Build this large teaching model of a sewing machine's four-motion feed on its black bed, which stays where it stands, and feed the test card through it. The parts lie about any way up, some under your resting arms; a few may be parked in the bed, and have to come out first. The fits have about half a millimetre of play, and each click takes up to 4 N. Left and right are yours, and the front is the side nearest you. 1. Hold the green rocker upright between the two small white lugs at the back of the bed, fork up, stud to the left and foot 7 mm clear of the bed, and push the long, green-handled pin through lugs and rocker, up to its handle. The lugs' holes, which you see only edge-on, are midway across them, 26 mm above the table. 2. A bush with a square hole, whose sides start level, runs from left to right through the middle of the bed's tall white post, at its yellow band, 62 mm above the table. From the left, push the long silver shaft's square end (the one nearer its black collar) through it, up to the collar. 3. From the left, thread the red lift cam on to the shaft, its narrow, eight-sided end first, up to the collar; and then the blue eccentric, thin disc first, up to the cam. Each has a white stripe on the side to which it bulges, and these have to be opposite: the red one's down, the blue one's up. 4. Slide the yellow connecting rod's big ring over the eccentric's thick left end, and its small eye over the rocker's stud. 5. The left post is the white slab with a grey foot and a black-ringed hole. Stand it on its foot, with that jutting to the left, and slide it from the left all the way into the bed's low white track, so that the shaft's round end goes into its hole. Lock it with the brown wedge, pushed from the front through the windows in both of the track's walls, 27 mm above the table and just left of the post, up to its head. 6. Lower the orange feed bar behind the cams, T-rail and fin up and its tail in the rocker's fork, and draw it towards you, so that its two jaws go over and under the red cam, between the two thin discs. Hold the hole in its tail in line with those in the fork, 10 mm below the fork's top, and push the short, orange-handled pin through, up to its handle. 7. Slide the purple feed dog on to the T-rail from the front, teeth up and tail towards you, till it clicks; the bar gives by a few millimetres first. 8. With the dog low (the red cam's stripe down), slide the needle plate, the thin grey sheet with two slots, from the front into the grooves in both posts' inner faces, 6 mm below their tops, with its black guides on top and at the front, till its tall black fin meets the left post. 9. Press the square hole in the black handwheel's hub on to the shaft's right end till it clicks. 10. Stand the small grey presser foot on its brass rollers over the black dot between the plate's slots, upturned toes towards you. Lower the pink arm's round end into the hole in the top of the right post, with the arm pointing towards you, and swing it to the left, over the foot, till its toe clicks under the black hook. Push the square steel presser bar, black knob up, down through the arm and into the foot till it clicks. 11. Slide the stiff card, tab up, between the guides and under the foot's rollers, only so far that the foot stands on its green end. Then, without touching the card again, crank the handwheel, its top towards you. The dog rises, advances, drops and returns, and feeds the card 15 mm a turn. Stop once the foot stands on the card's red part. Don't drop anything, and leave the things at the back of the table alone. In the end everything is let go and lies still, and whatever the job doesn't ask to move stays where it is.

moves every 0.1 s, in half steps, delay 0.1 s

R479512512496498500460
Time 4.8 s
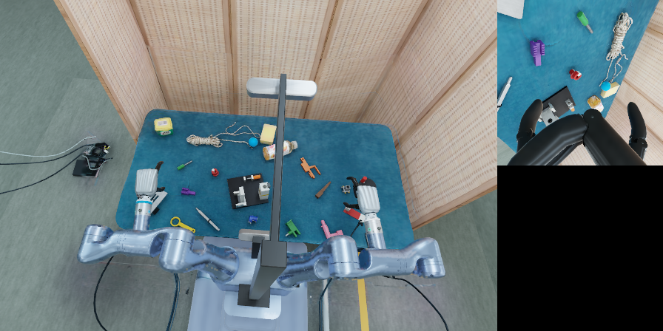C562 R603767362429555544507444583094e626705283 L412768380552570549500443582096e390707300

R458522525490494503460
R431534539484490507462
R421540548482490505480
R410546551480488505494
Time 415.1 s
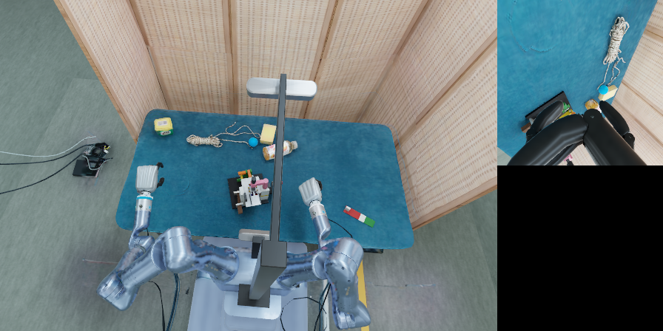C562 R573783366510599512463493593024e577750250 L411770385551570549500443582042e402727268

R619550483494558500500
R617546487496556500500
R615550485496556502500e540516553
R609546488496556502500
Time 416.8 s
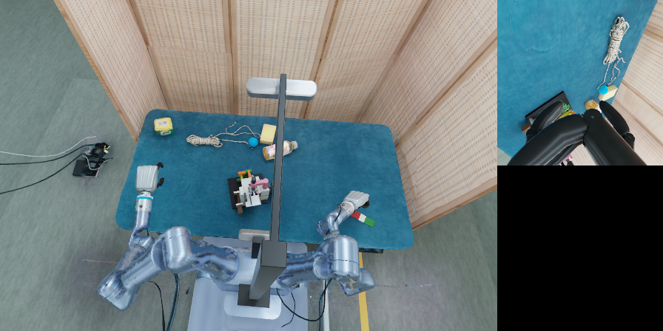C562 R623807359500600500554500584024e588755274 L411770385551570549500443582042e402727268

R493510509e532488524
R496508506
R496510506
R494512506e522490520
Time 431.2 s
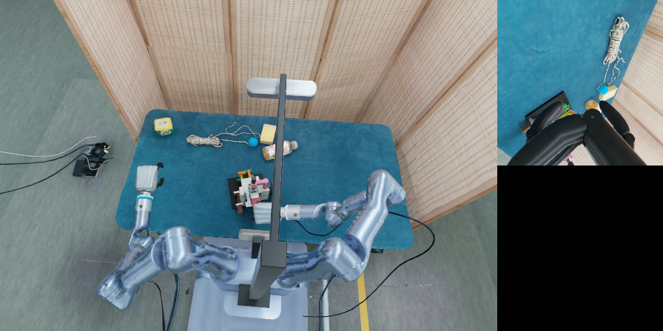C562 R516783343499600501401500483016e604692330 L411770385551570549500443582042e402727268

R549494508497520514500 L546530505494510502540
R577492516496530520500 L575548504492516507528
R592486519494536527500 L589556505492520507513
R606488520494540529500 L599564505490522507507
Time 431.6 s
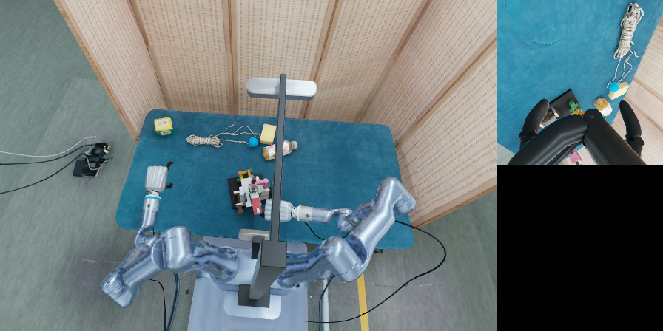C562 R528782346487599499401487500016e611694324 L421776385553574542508446584083e403730271

R606484520494540531500 L599564505488522507500e522540524
R606484520494540531500 L601564506488522507500e526542524
R606482520494542533500 L599564507491520509500
R600484519494540531500 L601566506490520507500
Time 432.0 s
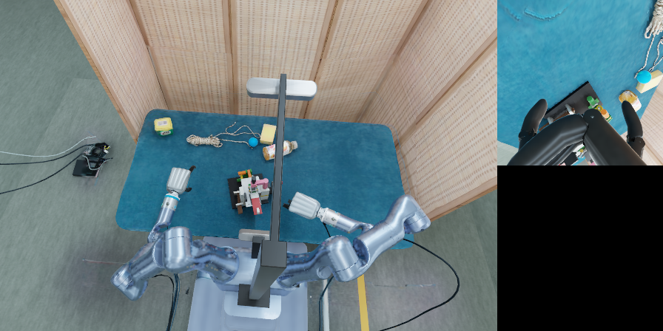C562 R550779351466594501410467529016e620698311 L441789387554579528524453585086e407738277

R594486519494538529500 L603566504490522505500
R582488518496532524500 L599560505490520507500
R571488515498528520500 L597558505490520507500
R555490512499522516500 L587546505492516505500
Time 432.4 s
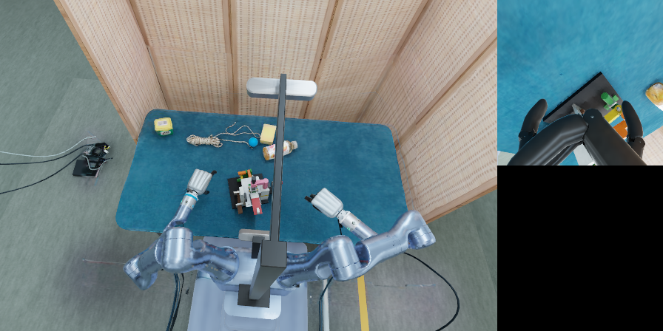C562 R569776354449586507429453552016e623704302 L461802388553583515538460584086e412745285

R547492510499520514500 L577540506494514504500
R533494508499514510500 L565524507496508502500
R523496506498510506500 L554516504498506502500
R510498505 L538506505
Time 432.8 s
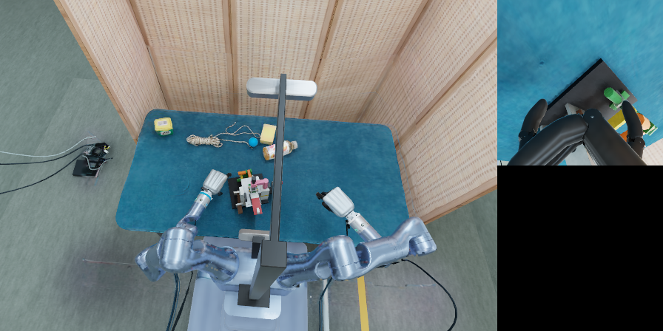C562 R577775356443581513440448561016e624706298 L476809389552585508546465582086e418749292

R502498504 L524502504
L512500503
L506500502
hold
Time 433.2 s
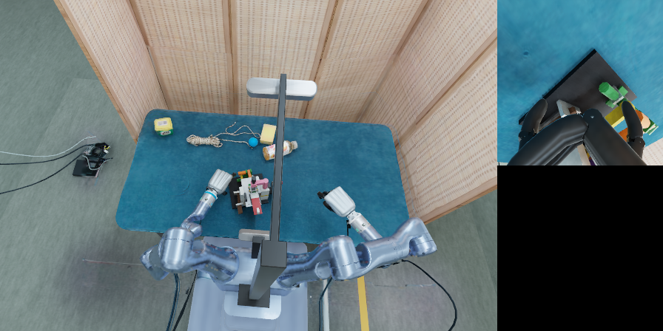C562 R578775356443581513441448562016e624706297 L480810390552585507546465581086e420751293

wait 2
L504498502
L508500501
L510500501
L508500501
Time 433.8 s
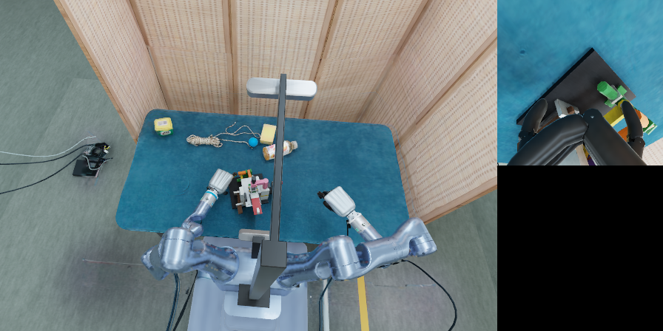C562 R578775356443581513441448562016e624706297 L481810390552585507546465581086e421751293

L504500500
L504500500
L504500502
L506498502e493496511
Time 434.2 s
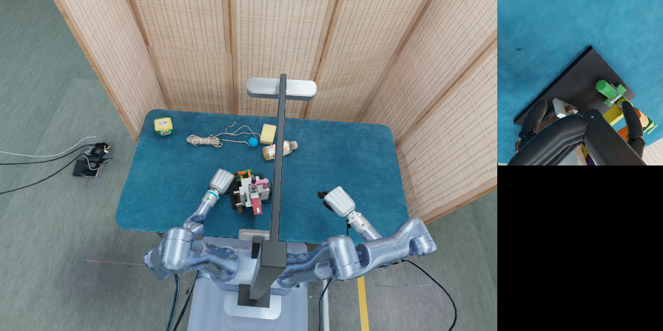C562 R578775356443581514441448562016e624706297 L482810390552585507546465581086e422752293

L506500502e493496513
L506500500
L504500498
L504500498
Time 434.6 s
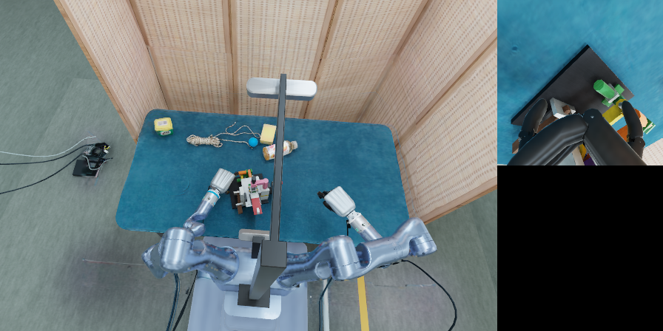C562 R578775356443581514441448562016e624706297 L483810391552585508546465581086e421751294

L504500498
L504502498
hold
hold
L500500500
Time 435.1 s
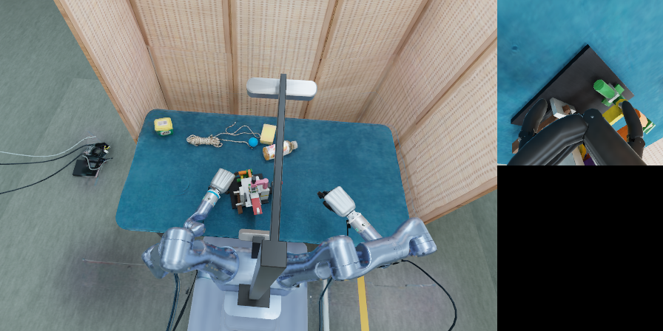C562 R578775356443581514441448562016e624706297 L483810391552585507546465581086e421751294

hold
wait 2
L490500499
L482500497
L478500498
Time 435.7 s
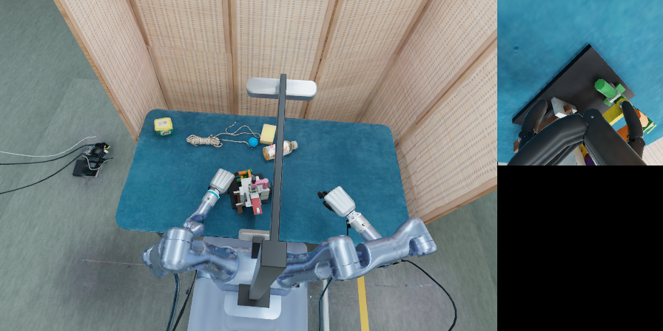C562 R578775356443581514441448562016e624706297 L482810390552585507547465581086e420751295

L480498500
L480500500
L480500500
L478500500
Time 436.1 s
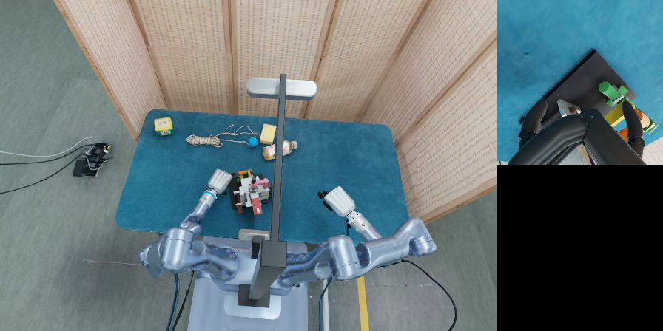C562 R578775356443581514441448562016e624706297 L479810390553585507547465581086e418750295

L482500499
L488500501
L494500500e493494509
L494500502e493494509
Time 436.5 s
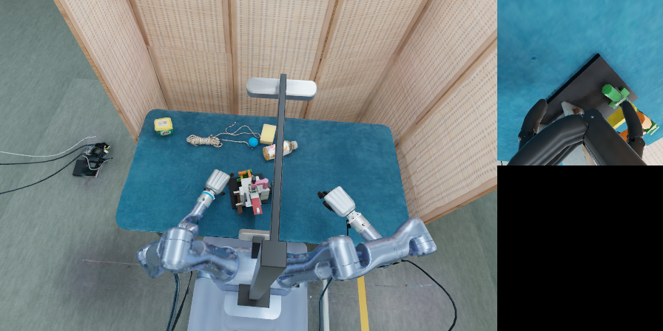C562 R578775356443581514441448562016e624706297 L478810389552585507547465581086e417749295

L494498502
L494500502
L496500502
hold
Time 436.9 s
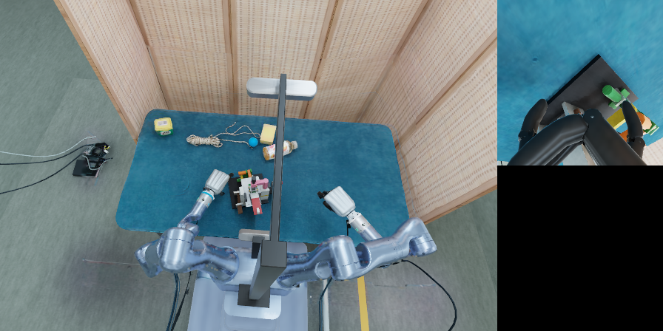C562 R578775356443581514441448562016e624706297 L477810389552585507546465581086e416748295

hold
hold
hold
hold
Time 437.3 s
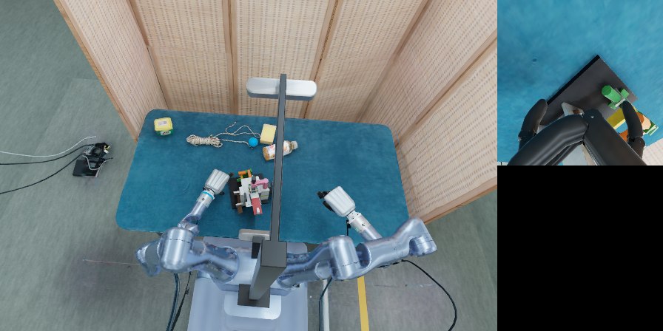C562 R578775356443581514441448562016e624706297 L477810389552585507546465581086e416748295

R492506507489506511540 L476482498502494498500
R483512515477514520540 L452464496506490498500
R474520524466524527540 L423444496508484495500
R470524528458528533539 L409430495508482493500
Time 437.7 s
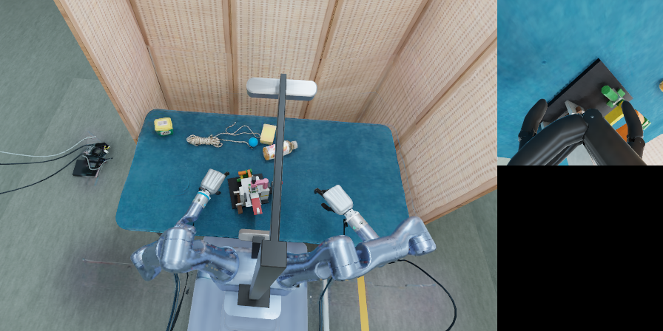C562 R575776358435576509451450572057e624706299 L470805389553584512542462582086e413746291

R470526530455530536526 L401424495510480493500
R470528532455532538511 L401426493510480493500
R468528532453532538500 L413434495508482493500
R466528531453530538500 L423442496508484495500e491474455
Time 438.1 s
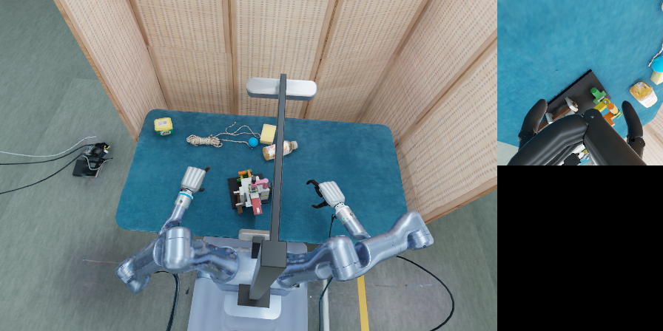C562 R568781365418557504482468593087e623705303 L451790388555580524529455585086e407739281

R466526531455530538500 L439452495506488496500e495482462
R468526532453530538500 L450462496506492500500
R464526531453530538500 L468474496504494500500
R464526531455530538500 L478480498
